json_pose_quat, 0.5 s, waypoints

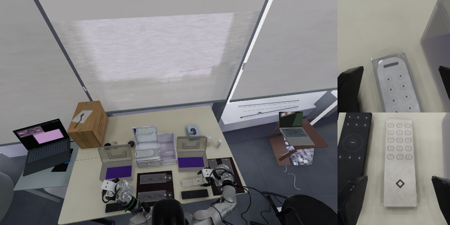R 249 -213 50, -5 73 -68, 100 7 0, 68. L 224 352 70, 17 71 -68, 98 -21 2, 80. Camera -46 6 1071, 65 -4 -76, -7 -100 0
{"right": {"position": [0.249, -0.213, 0.050], "rotation": [0.292, -0.624, -0.671, -0.275], "gripper": 0.068}, "left": {"position": [0.224, 0.352, 0.070], "rotation": [0.244, -0.713, -0.578, -0.314], "gripper": 0.080}}

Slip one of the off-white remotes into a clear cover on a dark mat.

{"right": {"position": [0.252, -0.212, 0.012], "rotation": [0.280, -0.632, -0.675, -0.259], "gripper": 0.054}, "left": {"position": [0.219, 0.351, 0.050], "rotation": [0.247, -0.669, -0.653, -0.255]}}
